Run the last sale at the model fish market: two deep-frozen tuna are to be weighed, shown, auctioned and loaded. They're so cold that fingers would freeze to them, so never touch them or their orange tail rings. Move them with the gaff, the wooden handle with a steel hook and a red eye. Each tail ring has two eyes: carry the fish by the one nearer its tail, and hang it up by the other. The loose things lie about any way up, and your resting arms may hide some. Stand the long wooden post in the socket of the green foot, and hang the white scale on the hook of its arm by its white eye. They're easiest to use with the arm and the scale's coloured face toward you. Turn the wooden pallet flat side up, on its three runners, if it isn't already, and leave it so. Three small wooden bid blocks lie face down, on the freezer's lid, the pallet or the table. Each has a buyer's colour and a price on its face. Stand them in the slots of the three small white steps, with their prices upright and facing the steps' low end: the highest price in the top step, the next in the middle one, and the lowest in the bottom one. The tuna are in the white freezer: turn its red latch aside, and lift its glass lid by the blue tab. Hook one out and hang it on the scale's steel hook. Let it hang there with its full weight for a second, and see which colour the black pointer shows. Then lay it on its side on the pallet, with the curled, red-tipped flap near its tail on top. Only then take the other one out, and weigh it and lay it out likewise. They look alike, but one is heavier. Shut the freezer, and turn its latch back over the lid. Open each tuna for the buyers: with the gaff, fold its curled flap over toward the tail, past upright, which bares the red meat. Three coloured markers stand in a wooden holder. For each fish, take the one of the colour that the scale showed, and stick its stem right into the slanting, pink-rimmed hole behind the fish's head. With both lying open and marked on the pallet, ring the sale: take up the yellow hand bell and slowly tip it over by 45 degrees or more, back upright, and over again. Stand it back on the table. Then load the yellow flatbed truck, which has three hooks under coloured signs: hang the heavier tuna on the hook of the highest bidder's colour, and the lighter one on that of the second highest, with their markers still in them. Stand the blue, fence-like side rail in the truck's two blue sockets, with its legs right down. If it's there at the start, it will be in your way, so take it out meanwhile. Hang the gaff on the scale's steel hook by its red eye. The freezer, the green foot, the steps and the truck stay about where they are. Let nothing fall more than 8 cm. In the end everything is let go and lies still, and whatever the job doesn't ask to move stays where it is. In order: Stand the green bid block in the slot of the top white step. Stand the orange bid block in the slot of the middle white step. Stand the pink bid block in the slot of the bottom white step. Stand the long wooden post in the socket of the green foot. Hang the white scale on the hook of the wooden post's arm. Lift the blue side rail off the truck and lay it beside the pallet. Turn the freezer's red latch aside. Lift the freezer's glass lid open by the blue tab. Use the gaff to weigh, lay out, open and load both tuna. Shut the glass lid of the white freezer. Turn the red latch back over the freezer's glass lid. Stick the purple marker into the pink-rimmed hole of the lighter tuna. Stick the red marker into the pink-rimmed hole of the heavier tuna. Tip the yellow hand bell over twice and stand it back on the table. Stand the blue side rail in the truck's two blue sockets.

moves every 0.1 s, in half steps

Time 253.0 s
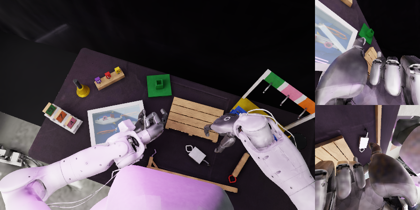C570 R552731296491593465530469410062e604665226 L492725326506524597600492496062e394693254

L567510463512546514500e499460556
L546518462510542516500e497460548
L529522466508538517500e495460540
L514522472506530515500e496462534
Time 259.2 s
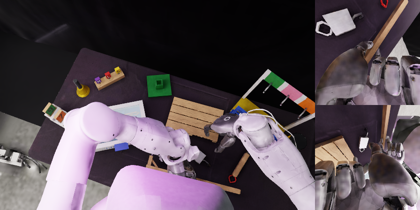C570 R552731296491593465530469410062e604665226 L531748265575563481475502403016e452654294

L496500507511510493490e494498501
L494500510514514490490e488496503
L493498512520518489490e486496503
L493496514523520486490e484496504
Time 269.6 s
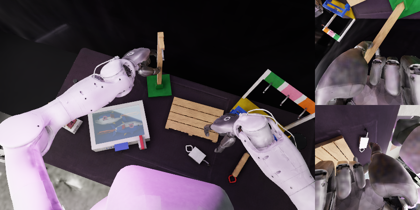C570 R552731296491593465530469410062e604665226 L498707368563577509486500599016e407661287

L500508500
L502508500e503492503
L502506500e503492503
L500504500
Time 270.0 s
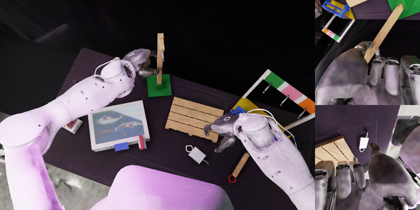C570 R552731296491593465530469410062e604665226 L498708368563577509486500599016e407660287

L500506500
L500506500
hold
hold
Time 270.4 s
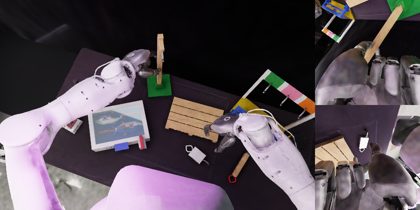C570 R552731296491593465530469410062e604665226 L498709368563577509486500599016e407660287

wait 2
L500500500502500500526
L500500500500500500526
L500500500500500500517
hold
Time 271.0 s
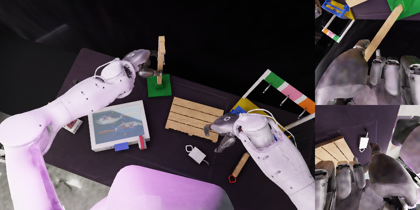C570 R552731296491593465530469410062e604665226 L498709368563577509486500599035e407660287

hold
hold
hold
L491492498
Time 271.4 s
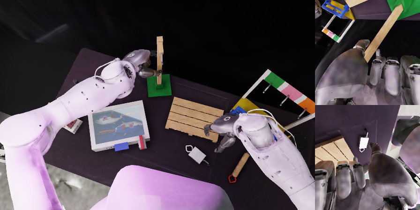C570 R552731296491593465530469410062e604665226 L498709368563577509486500599035e407660287

L485482497
L481478498
L483480498
L484480500
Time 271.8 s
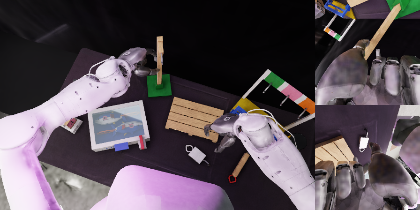C570 R552731296491593465530469410062e604665226 L494705367563577509486500599035e403658285

L483480498
L489488498
L496498501
hold
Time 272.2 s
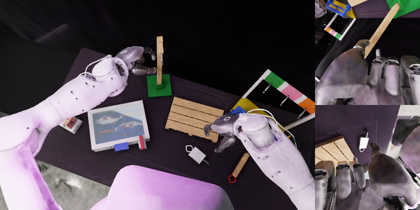C570 R552731296491593465530469410062e605666225 L492703367563577509486500599035e402657285

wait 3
R518514508502508500500e502502493
R554542520505524497500e505508485
R562548520505528497500e506508482
R530524507504512499500e502504491
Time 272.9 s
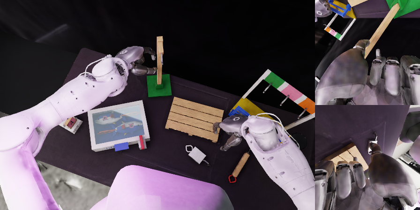C570 R561738299488595470517472405062e605667223 L492703367563577509486500599035e402657284

R504504501
hold
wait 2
L497498497504504501500e495500497
L488494486520516506500e480502486
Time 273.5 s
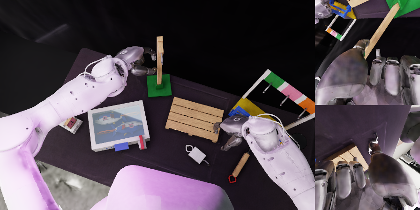C570 R562738299488595471517473405063e605667223 L492702366563577510490495599035e400657284

L478492470536530512500e465502475
L473494455541538515500e458500469
L473498447539542517500e457498467
L475504448533538519500e464498470
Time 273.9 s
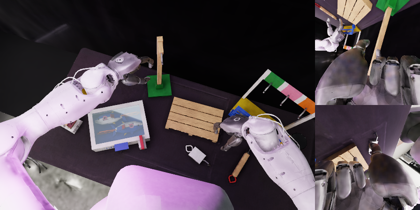C570 R562738299488595471517473405063e605667223 L487702356557580515521468592035e393657278

L483506465521524511500e477498481
L492502485507508504500e492498492
hold
hold
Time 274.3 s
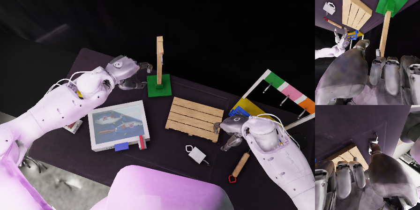C570 R562738299488595471517473405063e605667223 L485702352556582516529463588035e391658276

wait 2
L514518490497502505500e508508506
L556566458489510515500e529526520
L601618414480518529500e557548533
L626646373477526541500e581570536
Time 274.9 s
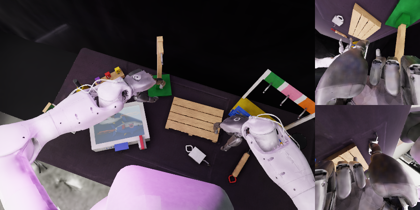C570 R562738299488595471517473405063e605667223 L500721339541591503542478588035e399665280

L634646340482530543500e597584528
L631630325489530542500e606592514
L619598329497528538500e608590497
L601562348503524528500e599578484
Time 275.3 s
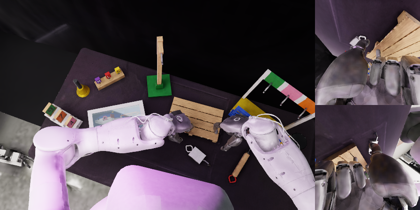C570 R562738299488595471517473405063e605667223 L526746304510599492563500578035e420683282

L575532383507518519500e575558480
L543514432504510509500e546534485
L517504475e517512494
L503500497
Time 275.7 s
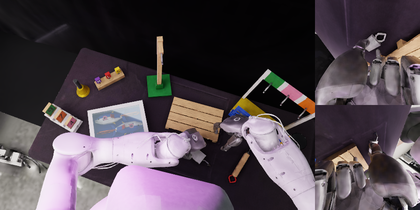C570 R562738299488595471517473405063e605667223 L534750291504600493568502573035e430690280

hold
hold
hold
L500510500500500502529
L500520500500500500529
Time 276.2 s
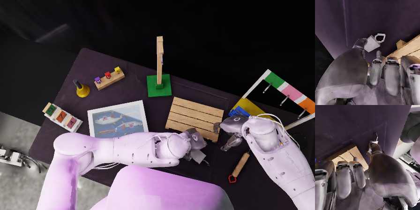C570 R562738299488595471517473405063e605667223 L534751291503600494568502573056e430691279

L500524498500500500513
L500526498
L501518498e503516485
L501512496e501518485
